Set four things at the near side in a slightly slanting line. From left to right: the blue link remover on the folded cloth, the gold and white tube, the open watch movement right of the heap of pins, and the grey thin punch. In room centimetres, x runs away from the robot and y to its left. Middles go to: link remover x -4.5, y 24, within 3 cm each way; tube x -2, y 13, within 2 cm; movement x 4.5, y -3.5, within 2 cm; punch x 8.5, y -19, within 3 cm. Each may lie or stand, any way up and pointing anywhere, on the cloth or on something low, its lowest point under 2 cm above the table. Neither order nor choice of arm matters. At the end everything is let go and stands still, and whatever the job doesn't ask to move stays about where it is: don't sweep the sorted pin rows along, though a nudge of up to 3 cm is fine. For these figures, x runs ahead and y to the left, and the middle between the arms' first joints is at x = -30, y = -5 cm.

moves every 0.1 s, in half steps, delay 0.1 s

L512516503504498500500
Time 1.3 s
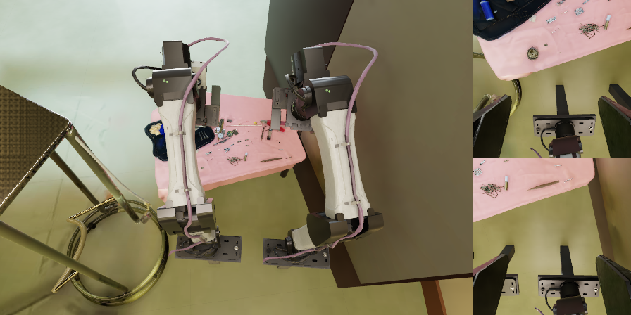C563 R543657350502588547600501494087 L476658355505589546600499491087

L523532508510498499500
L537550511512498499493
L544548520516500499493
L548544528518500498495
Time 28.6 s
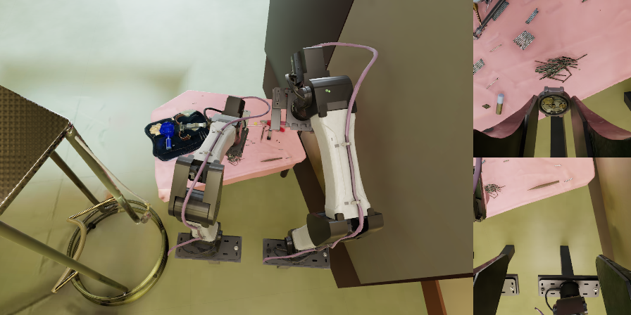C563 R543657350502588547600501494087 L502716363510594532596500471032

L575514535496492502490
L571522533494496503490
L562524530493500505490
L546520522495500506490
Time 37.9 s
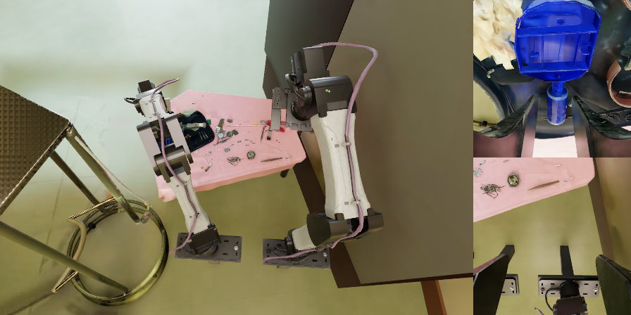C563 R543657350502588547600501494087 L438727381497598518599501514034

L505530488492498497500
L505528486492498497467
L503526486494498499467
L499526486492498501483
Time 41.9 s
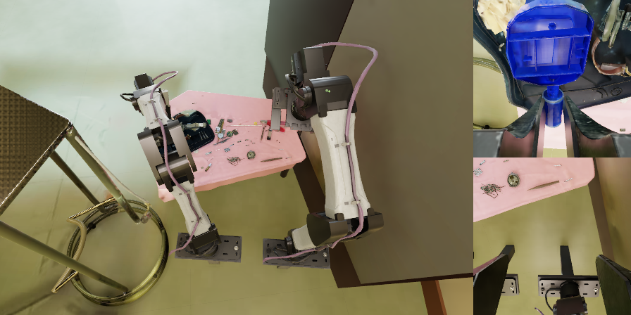C563 R543657350502588547600501494087 L440715380495596527599502513017

L511472441511534515490
L509478447511532513490
L506486452511532513490
L508498455511532511490
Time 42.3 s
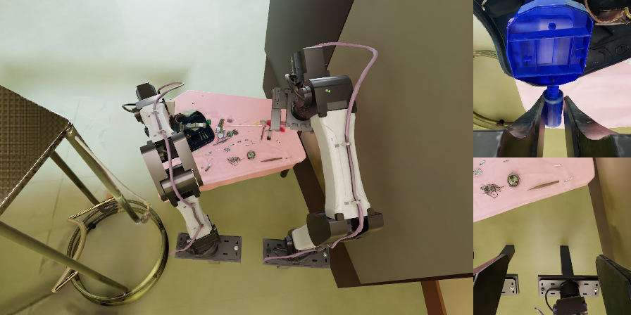C563 R543657350502588547600501494087 L443713368494596527600506500017

L517508441509534509490
L520514438507532507490
L517516443507530507490
L517522447508528505490
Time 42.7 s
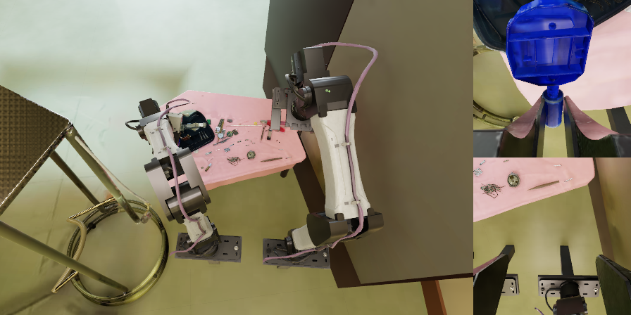C563 R543657350502588547600501494087 L446715355495596526599509486017

L511516471508520503490
L510528477502514498490
L510538481501508494490
L510542479499506492490
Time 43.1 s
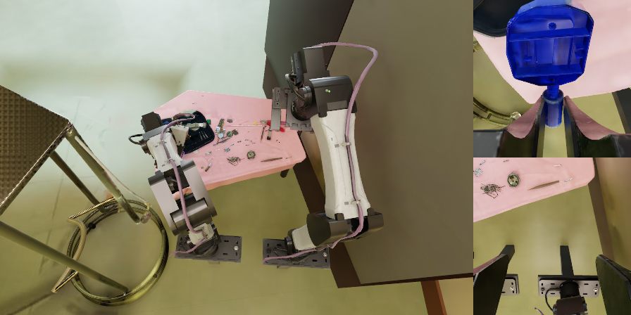C563 R543657350502588547600501494087 L448720347497597525597508477017

L512544483495504490490
L509544495495504490490
L508538501497504490490
L508540499497504490490
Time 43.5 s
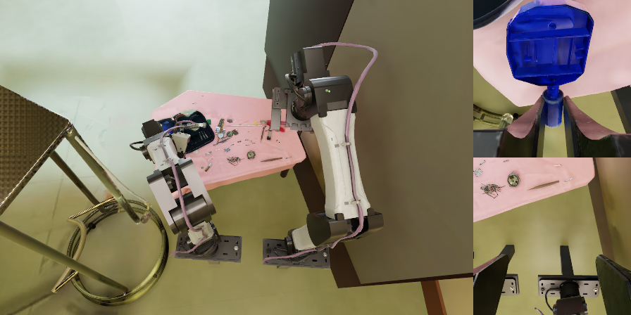C563 R543657350502588547600501494087 L449726343502598519597503475017

L508536499497504490490
L508534503497502490490
L510532503497502490490
L508524503499502492524
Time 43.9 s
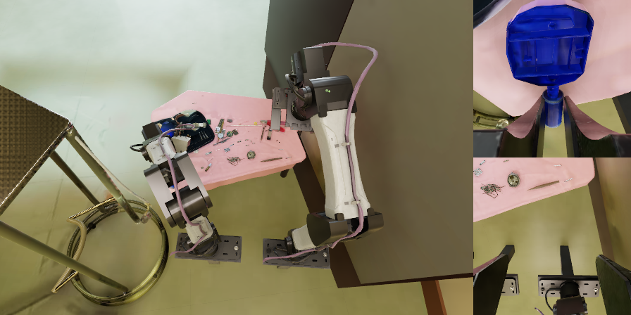C563 R543657350502588547600501494087 L449729342504598517597500475017

L508520505499502494524
L508520505499502494520
L516522499497502492500
L516522499497502492500
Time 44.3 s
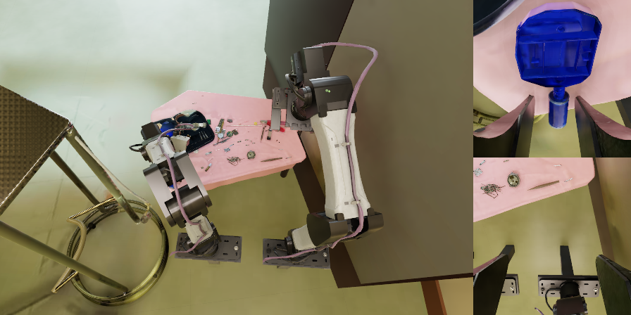C563 R543657350502588547600501494087 L448729343503598519597502475040

L516522499497502492500
L516522499497502492500
L512504501498498496500
L510486503500496500500
L510488503
L508488501
L506488503
L506488503
L504488502
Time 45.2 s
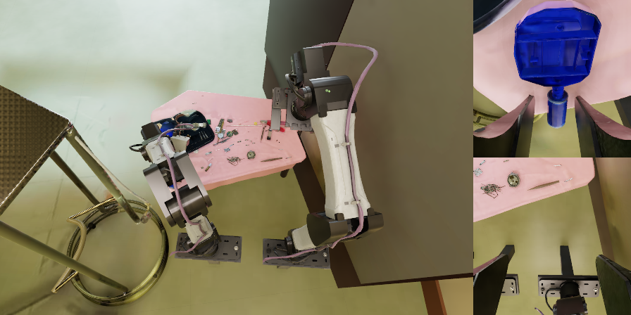C563 R543657350502588547600501494087 L448729342503598518597501475040

L504488502
L504488502
L506488505
L504488504
L504490504
L504492504
L504492504
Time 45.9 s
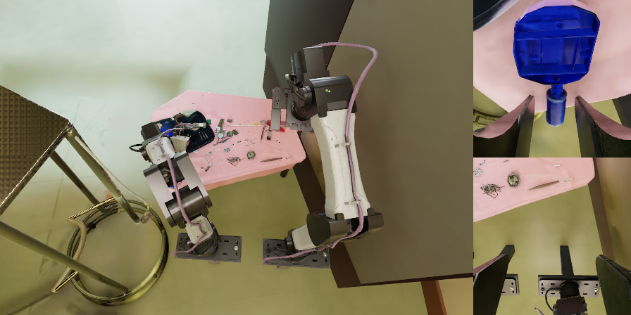C563 R543657350502588547600501494087 L449728342503598518597501476040

L504492504
L504492504
L504492504
L504492504
L502492504
L502494504
L502494504
L502494504
L502494504
L502494504
L500494504
L498496504
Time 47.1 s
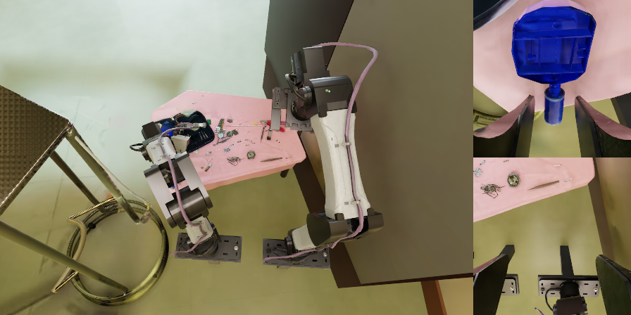C563 R543657350502588547600501494087 L449728343503598518597501477040

hold
hold
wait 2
R497514512502502502500 L500488500506500505500
R494530524504506504500 L500476500509500507500
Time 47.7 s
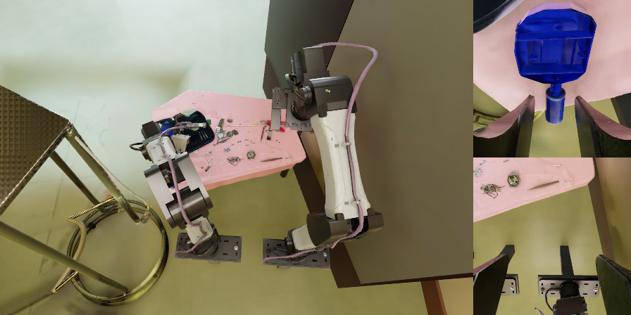C563 R543657350502588547600501494087 L449727343503598519597502477040

R488552539504508504495 L500464498515500509500
R483558555505508507495 L503464494515500509500
R482552563507510507500 L505472488511500507500
R482554571507510507485 L507476485511500507500
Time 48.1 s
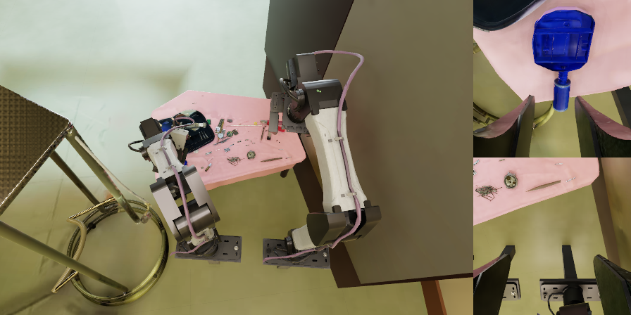C563 R542667354503590544600501491083 L448718345496595531597511477040

R479564574503510506485 L508472483513500509500
R479570572501508506491 L507470485515500509500
R478570570501508506483 L505472488515500509500
R476570570501508506483 L503480490511500507500
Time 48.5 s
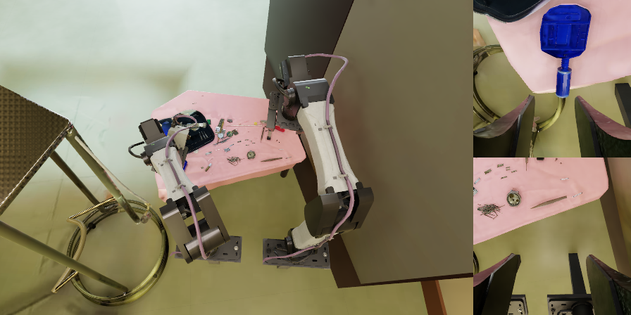C563 R540676362503590543599502487065 L449711344492592539596518479040

R476568566501508506490 L503488490510500505500
R476572566500508504484 L503502492
R474574564500506504484 L503512492
R476572562500506504490 L501518492
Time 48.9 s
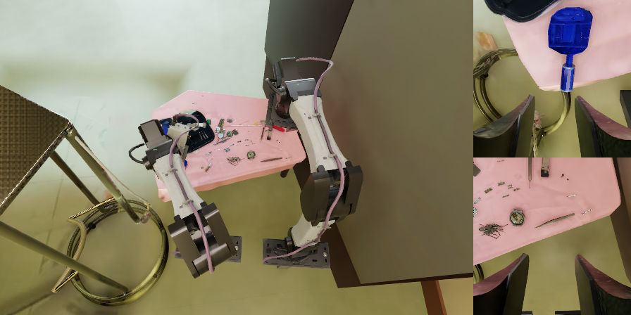C563 R538687371503591540599503484041 L449706344489588545595523480040

R477576560500506504488 L501520494
R477578560500508504488 L501518494
R477578556500508504493 L501518494
R477580554500506504500 L501520494
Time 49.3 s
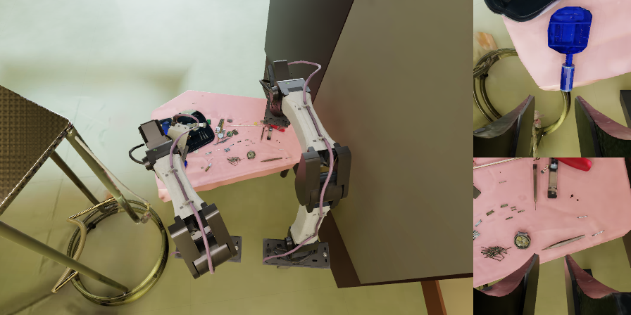C563 R536698379503592538598504482025 L449706344489588545595523480040

R480574548500506504500 L501518494
R482566545 L501518494
R483556537 L500518496
R483540529 L500518496
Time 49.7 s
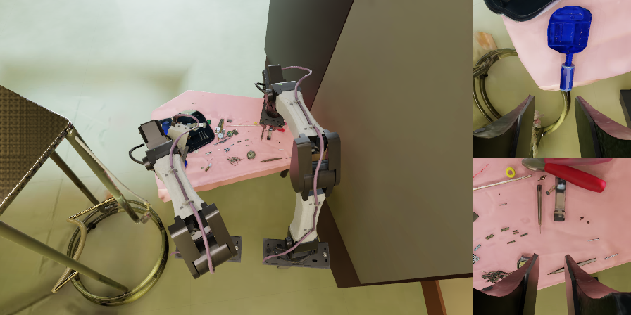C563 R534709385504593537598504479025 L449706344489588545595522480040

R484534523500502502500 L500518496
R486534519498502502500 L500518496
R488534517496502502500 L500518496
R488528519 L498514498
